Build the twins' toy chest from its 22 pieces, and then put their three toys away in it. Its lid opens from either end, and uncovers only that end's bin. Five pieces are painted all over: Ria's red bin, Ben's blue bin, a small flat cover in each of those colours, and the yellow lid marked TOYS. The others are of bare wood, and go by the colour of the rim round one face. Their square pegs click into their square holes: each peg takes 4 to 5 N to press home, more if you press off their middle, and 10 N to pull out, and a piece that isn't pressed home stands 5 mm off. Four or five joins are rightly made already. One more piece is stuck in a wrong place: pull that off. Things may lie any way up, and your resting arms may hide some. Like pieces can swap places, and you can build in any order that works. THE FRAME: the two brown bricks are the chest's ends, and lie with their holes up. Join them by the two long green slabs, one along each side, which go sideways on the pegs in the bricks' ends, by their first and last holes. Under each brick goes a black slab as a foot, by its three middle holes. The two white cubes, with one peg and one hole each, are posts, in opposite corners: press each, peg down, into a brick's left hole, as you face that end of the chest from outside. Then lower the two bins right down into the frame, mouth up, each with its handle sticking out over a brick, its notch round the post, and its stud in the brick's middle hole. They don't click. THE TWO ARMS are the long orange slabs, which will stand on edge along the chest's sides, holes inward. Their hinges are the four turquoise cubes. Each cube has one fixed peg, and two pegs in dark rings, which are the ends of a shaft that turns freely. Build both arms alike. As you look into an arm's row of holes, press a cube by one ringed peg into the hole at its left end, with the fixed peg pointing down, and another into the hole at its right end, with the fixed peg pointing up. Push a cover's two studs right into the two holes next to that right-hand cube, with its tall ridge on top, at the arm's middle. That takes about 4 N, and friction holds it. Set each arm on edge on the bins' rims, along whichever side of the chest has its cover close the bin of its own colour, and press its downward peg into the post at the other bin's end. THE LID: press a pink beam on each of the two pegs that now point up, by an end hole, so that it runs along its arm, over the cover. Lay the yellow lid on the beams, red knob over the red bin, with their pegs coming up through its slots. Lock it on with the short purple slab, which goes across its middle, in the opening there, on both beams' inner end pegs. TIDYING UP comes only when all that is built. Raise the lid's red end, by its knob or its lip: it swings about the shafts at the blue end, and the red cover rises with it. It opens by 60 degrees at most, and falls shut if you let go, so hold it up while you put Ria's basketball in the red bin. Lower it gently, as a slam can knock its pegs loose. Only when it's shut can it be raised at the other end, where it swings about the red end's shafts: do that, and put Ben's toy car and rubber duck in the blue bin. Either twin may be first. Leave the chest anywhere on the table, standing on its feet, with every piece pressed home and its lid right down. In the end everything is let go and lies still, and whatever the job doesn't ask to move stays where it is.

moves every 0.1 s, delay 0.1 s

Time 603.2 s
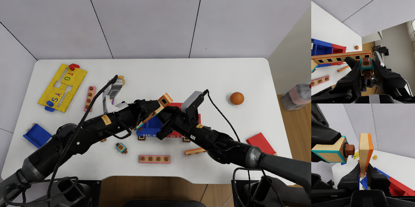C567 R493650311421518558560536571016 L495631307576542549548412502031

L505499502
L504497502
L503496501
L502494501
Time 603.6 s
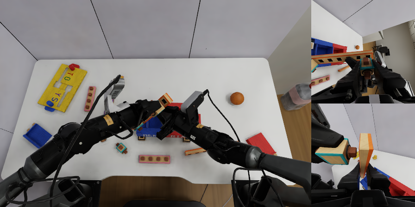C567 R493650311421518558560536571016 L495632307575544549549413503031

L502494501
L502494501
L502495501
L502495501
L502495501
L502495501
L502495501
L502495501
L502495501
L501496501
L501496500
L501497500
L501497500
L501497500
L501497500
L501497500
L501497500
L501497501
L500497501
L500497501
L500498501
L500498501
L498499498
L496500496
L495498499
L494496502
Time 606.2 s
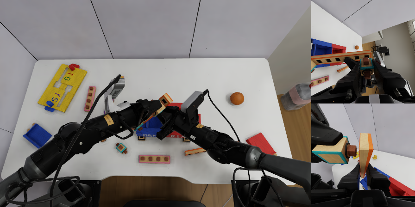C567 R493650311421518558560536571016 L496631307576543549548412502031

L497497501
L501497498
L503498498
L503498501
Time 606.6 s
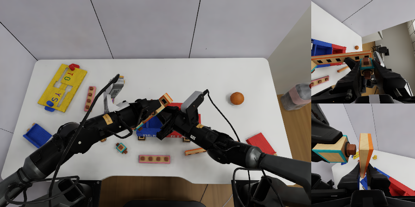C567 R493650311421518558560536571016 L496631307576543549548412503031

L502498502
L501498502
L501498501
L500498501
